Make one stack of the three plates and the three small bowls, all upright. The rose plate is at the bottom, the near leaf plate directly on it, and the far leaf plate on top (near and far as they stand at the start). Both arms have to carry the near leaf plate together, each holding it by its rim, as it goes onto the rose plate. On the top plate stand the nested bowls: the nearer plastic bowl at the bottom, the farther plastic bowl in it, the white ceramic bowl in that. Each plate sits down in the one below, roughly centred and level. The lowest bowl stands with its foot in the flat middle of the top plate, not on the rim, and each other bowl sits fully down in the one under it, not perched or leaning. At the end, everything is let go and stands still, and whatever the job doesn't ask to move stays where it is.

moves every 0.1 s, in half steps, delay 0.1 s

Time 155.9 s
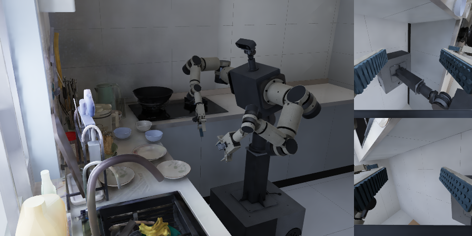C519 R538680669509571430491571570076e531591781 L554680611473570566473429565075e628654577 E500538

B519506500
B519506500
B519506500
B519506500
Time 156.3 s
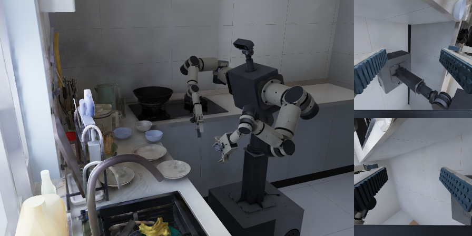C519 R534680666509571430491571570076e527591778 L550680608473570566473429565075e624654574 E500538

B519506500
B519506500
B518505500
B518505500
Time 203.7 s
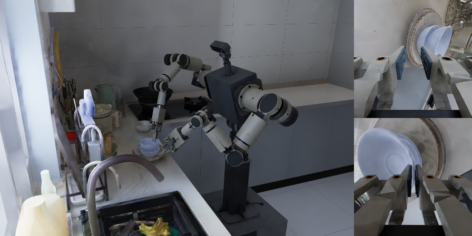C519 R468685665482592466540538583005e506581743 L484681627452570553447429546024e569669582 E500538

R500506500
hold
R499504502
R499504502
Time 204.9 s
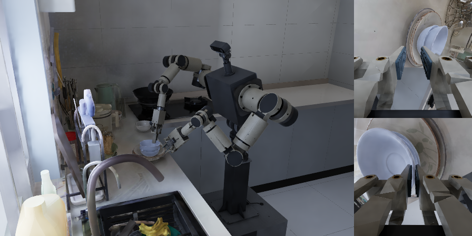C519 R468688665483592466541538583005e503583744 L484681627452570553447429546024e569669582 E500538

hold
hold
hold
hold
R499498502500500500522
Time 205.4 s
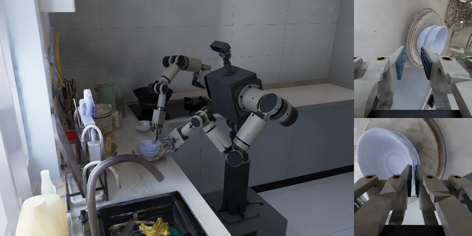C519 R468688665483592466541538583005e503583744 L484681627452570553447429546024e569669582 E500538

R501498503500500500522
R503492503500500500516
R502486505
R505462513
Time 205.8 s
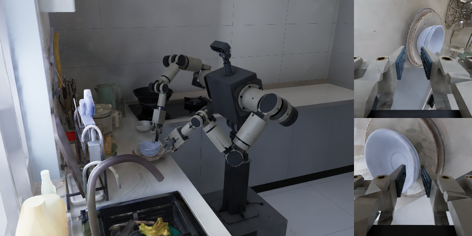C519 R468685666483593466541538583025e504579745 L484681627452570553447429546024e569669582 E500538

R512438522
R505460513
R499490502
hold
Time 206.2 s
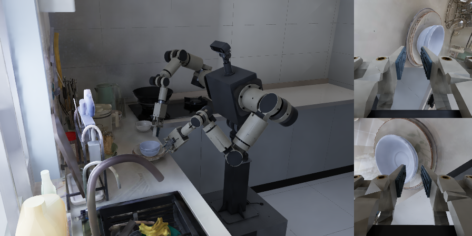C519 R469679668482592466541538583025e506575748 L484681627452570553447429546024e569669582 E500538

hold
R492500510e498496504
R468498532503500503500e489492517
R437496565506502507500e473486534
R416496595508502507500e464480552
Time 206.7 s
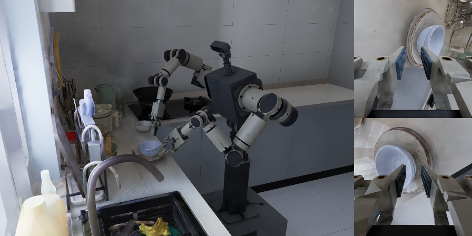C519 R459679679479593469540537584025e501572755 L484681627452570553447429546024e569669582 E500538

R405496623509500506500e459478568
R404494646509500504500e455476585
R413496665512500503500e457476599
R428502676509500499500e461478612
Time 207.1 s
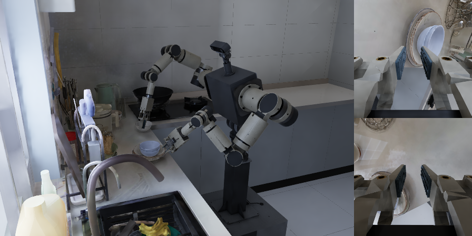C519 R440678712477595477538531587025e493568774 L484681627452570553447429546024e569669582 E500538

R448506680507498499500e470482622
R474512675506496496500e479486625
R497516661501496492500e487494627
R515520642497494490500e497500624
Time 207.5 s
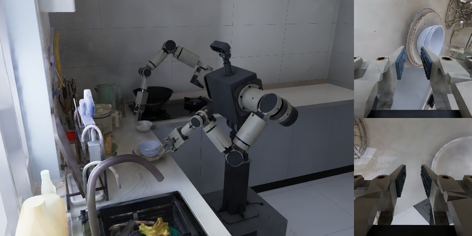C519 R435681746481596479535526590025e489565797 L484681627452570553447429546024e569669582 E500538

R531522621495494491500e506506617
R541522596494492493500e513510607
R542518573491492494500e515514590
R537516552491494494500e516514573
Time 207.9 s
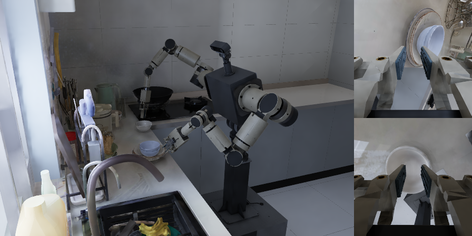C519 R444686768488596474531529591025e491567819 L484681627452570553447429546024e568669582 E500538

R530512534495496496500e511512552
R519506516496496498500e508506529
R507500505e504502510
R500500500
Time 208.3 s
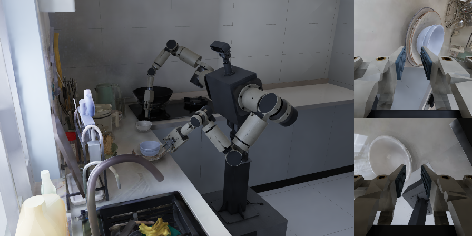C519 R448687773490595471529531591025e493569828 L484681628452570553448429546024e568669582 E500538

hold
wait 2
R498508495
R496514490
R496512488
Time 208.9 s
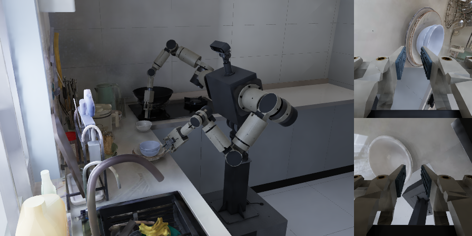C519 R448689772490595471529531590025e492570828 L484681628452570553448429546024e568669582 E500538

R496512490
R497514492
R499512493
R499510493
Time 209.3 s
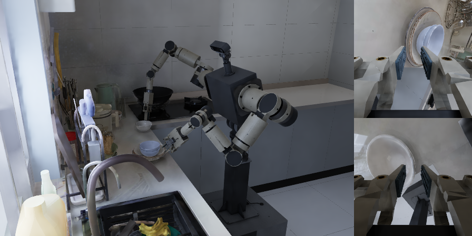C519 R447691770490595471529531590025e489571826 L484681628452570553448429546024e568669582 E500538

R498510495
R498510495
R500510496
R499508497
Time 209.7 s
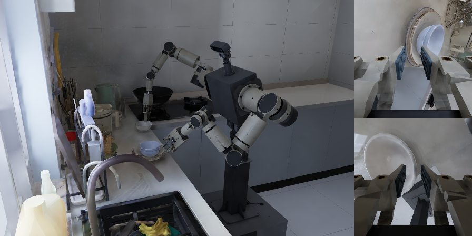C519 R446694769490595471529531590025e488572825 L484681628452570553448429546024e568669582 E500538

R499508497
R500508496
R499504497
R501504498
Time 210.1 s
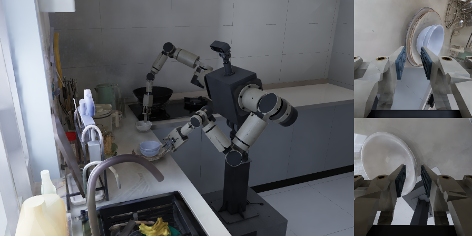C519 R446695769490595471529531591025e487573824 L484681628452570553448429546024e568669582 E500538

R501506498
R501506498
R499504497
R499504497
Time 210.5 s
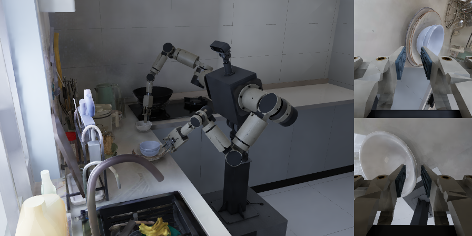C519 R446696768490595471529531590025e486574824 L484681628452570553448429546024e568669582 E500538

R501504498
R501504498
R501504498
R499504497
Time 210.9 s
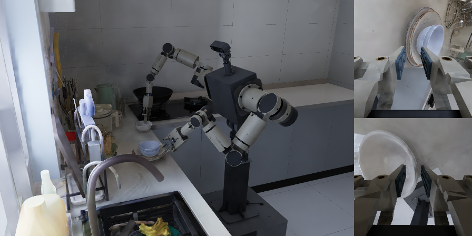C519 R446697768490595471529531591025e486574823 L484681628452570553448429546024e568669582 E500538

R499506497
R500506500
R500504500
hold
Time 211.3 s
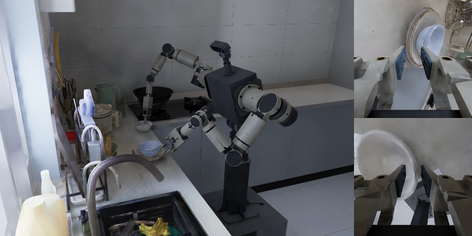C519 R446698768490595471529531591025e485575823 L484681628452570553448429546024e568669582 E500538

hold
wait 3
R502494505500500500495
R506488511500500500495
R504494506
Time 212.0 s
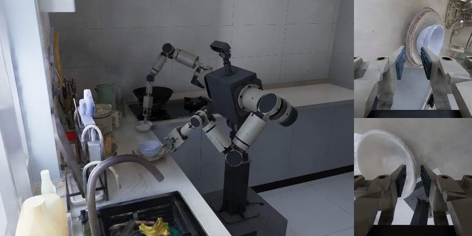C519 R447697769490595471529531591021e486575824 L484681628452570553448429546024e568669582 E500538

hold
hold
hold
R500500500500502500480
R500500500500502500480
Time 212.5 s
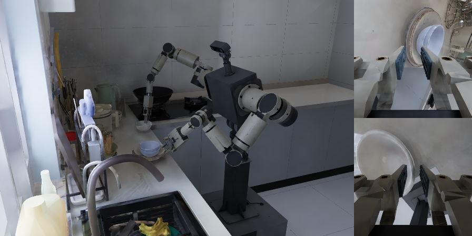C519 R447697769490595471529531590010e486574824 L484681628452570553448429546024e568669582 E500538

R500500500500500500491
hold
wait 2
R500482500
R500466500
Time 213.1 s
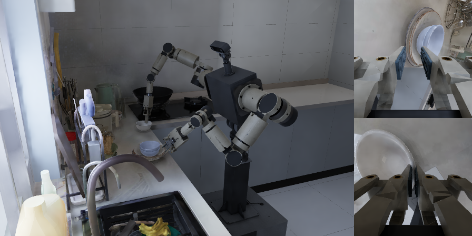C519 R447694769490595471529531590003e488572824 L484681628452570553448429546024e568669582 E500538

R502448486
R502436473
R505440450
R511446431
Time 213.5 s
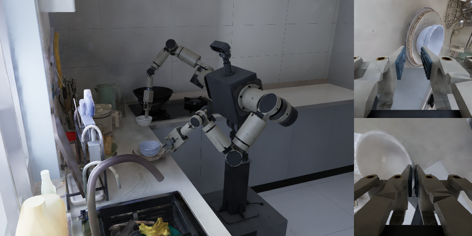C519 R448683763490595471530531590003e492566821 L483681628452570553448429546024e568669582 E500538

R506470457
R501494492
hold
hold
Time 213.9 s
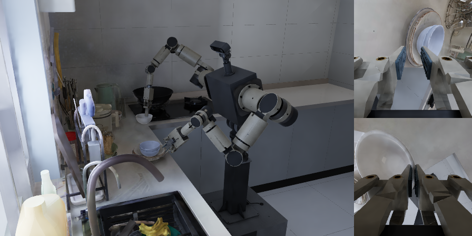C519 R449679757490595471529531591003e493563815 L484681627452570553447429546024e568669582 E500538

hold
R495500496e497500490
R481498484504504502498e493500469
R467496465507506503498e487500443
R459494442509506504498e485502419
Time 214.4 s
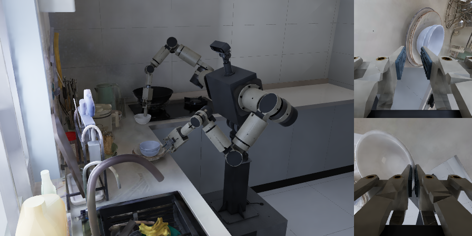C519 R445678754488596474532529590003e492563808 L483681628452570553448429546024e568669582 E500538

R456492416509506506498e487506398
R464492386506504507498e493512383
R482494357504502506498e499520373
R505494332499500504498e511528371
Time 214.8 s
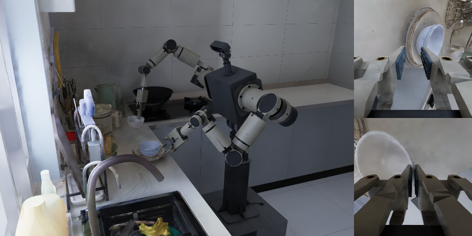C519 R437676729483596479535526590003e491566785 L483681628452570553448429546024e568669582 E500538

R533496315495498502498e520534374
R560498313491496501498e530538383
R582500317489494496498e537540396
R595500340490494494498e538540412
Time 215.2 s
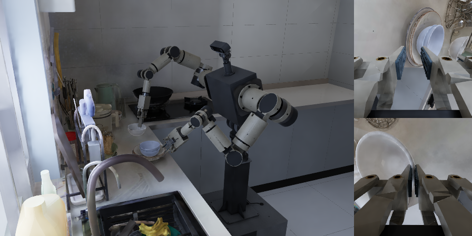C519 R451675684485594471533533589003e497574758 L484681628452570553447429546024e568669582 E500538

R595498366490494494498e538532431
R579498405491494494498e530524452
R550500447495496496498e519514473
R516500481e506508490
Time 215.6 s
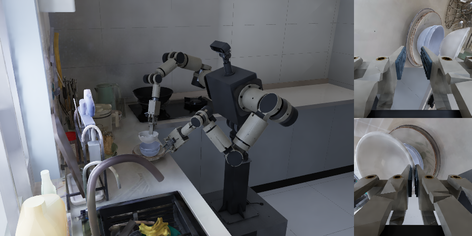C519 R465675666489593466531536588003e502579748 L484681627452570553447429546024e569669582 E500538

hold
hold
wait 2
R500508500
R500516500
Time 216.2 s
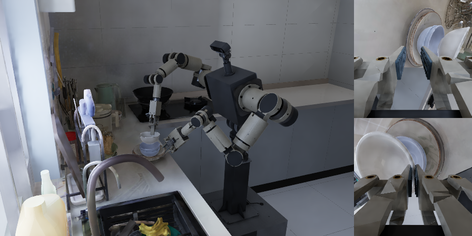C519 R465675665489593465531536588003e503580746 L484681627452570553447429546024e569669582 E500538

R502516501
R501514503
R499514502
R500514500
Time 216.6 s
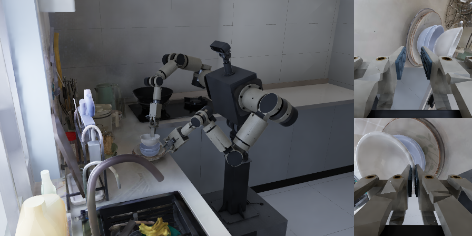C519 R465679665489593466531536588003e502581746 L484681627452570553447429546024e569669582 E500538

R500512500
R500510500
R500510500
R500508500
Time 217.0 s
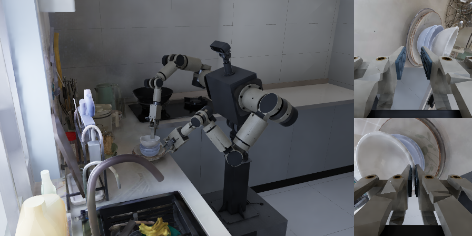C519 R465681665489593466531536588003e501582746 L484681627452570553447429546024e569669582 E500538

R499508502
R499508502
R500506500
R500504500
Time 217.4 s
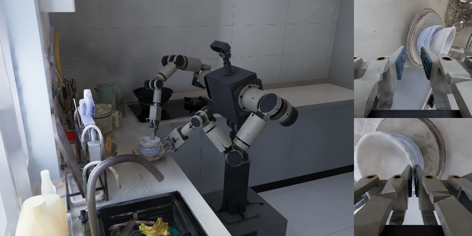C519 R465683665490593466531536588003e501583746 L484681627452570553447429546024e569669582 E500538

R500504500e489504506
R500506500e487504505
R501504498
R500504500
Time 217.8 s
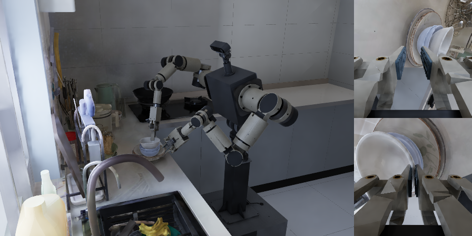C519 R465684665489593466531536588003e499584746 L484681627452570553447429546024e569669582 E500538

R500504500
R499504502
R499504502
R500506500
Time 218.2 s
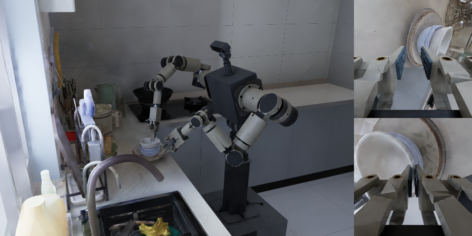C519 R465685665490593466531536588003e499584746 L484681627452570553447429546024e569669582 E500538

R500506500
R500504500
R500504500
hold
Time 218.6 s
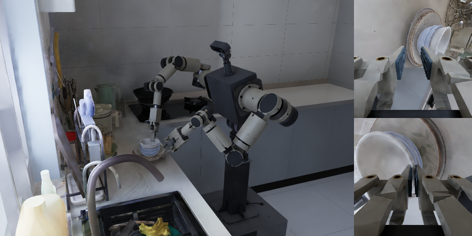C519 R465686665490593466531536588003e499585746 L484681627452570553447429546024e569669582 E500538

hold
hold
hold
R499500502502500501523
R499498502502500501523
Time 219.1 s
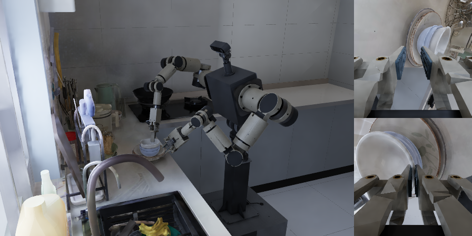C519 R465686665489593466531535588008e499584746 L484681627452570553447429546024e569669582 E500538

R501492503500500500517
R502486505
R506452517
R509420530
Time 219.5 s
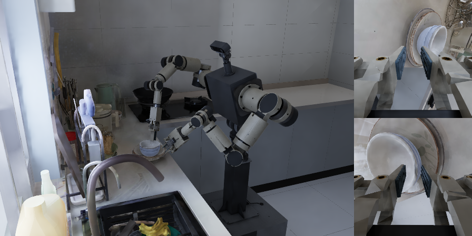C519 R466681667490594466531535588025e501580748 L484681627452570553447429546024e569669582 E500538

R507412531
R507412531
R504450517
R498488504
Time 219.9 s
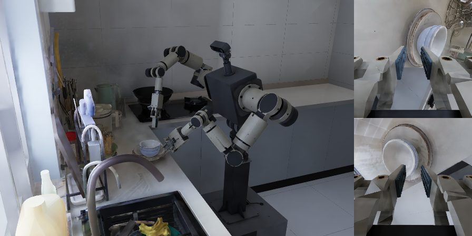C519 R468665673489593466531536588025e504570754 L484681627452570553447429546024e569669582 E500538

hold
hold
hold
hold
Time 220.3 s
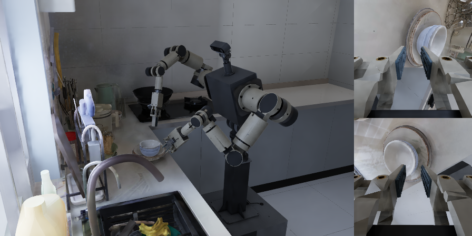C519 R468665673489593466531536588025e504569754 L484681627452570553447429546024e568669582 E500538

hold
hold
hold
hold
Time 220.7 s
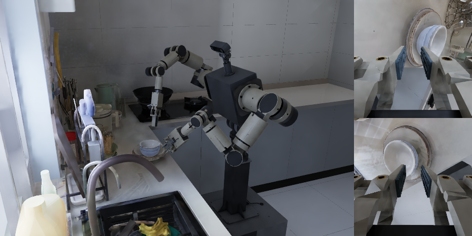C519 R468665673489593466531535588025e504569754 L484681627452570553447429546024e568669582 E500538

hold
hold
hold
hold
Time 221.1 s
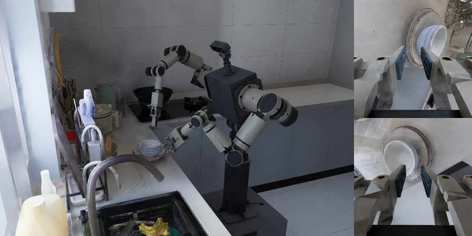C519 R468665673489593466531535588025e505569754 L484681627452570553447429546024e568669582 E500538

done
